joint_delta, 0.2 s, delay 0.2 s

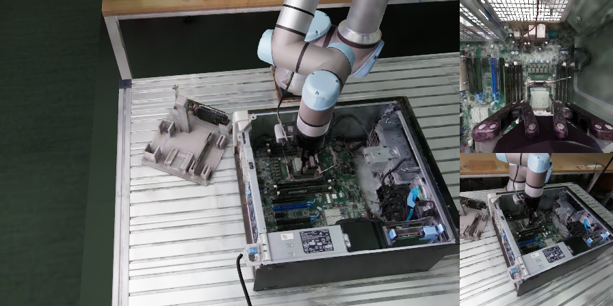R joints 57 -98 144 -135 -90 -123, 335 -60 52, -1 0 -100, -100 0 1, 43. Camera 943 -330 1055, -55 6 -83, 11 99 0

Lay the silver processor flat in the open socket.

R500517507476500500489
